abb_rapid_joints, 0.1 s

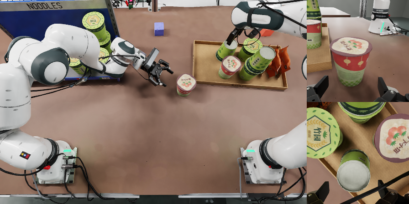R joints 20 17 -11 -113 5 130 141, 599 -417 159, 0 0 -100, -71 70 0, 90. L joints -25 46 -18 -100 -76 123 135, 389 -66 88, -43 -83 -36, -89 44 6, 90. Camera -91 13 1034, 35 1 -94, 0 -100 -1
T_ROB_R: MoveAbsJ [20.4,17.3,-11.2,-112.8,5.1,130.4,141.1], vmax, fine, tool0;
T_ROB_R: g_MoveTo 89.8;
T_ROB_L: MoveAbsJ [-24.7,45.8,-18.5,-99.9,-75.7,123.2,135.0], vmax, fine, tool0;
T_ROB_L: g_MoveTo 89.5;

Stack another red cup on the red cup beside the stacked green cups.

T_ROB_L: MoveAbsJ [-25.8,53.2,-19.3,-94.0,-78.0,125.3,138.7], vmax, fine, tool0;
T_ROB_L: g_MoveTo 89.8;
